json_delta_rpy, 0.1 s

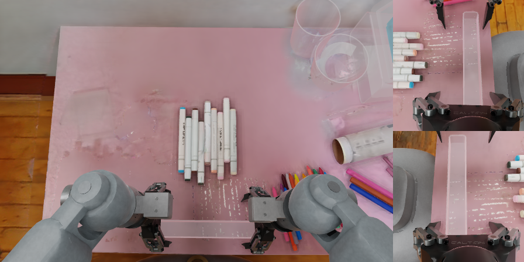R 230 -101 12, 0 34 -94, 100 0 0, 91. L 231 55 41, 0 -34 -94, -100 1 0, 92. Camera 117 0 1097, 28 0 -96, 1 -100 0

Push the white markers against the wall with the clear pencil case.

{"right": {"position": {"x": 0.3, "y": 0.1, "z": -0.6}, "grip": 0.91}, "left": {"position": {"x": 0.4, "y": 0.3, "z": -7.9}}}
